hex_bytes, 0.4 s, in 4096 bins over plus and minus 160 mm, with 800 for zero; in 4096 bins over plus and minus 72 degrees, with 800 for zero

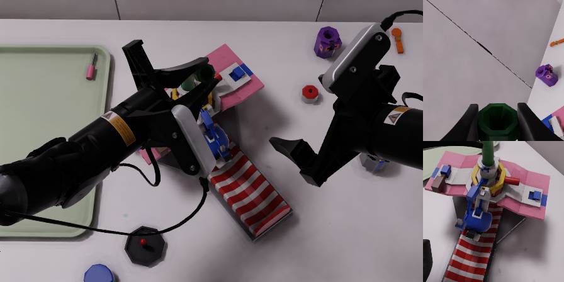R 108 595 319, -56 64 52, 62 -9 78, 98. L -19 602 382, 70 16 69, 39 73 -56, 25. Camera 864, -1 90 43, 100 1 0

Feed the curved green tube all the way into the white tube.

8008008008008008000287A87E98107EF8007A8DB0
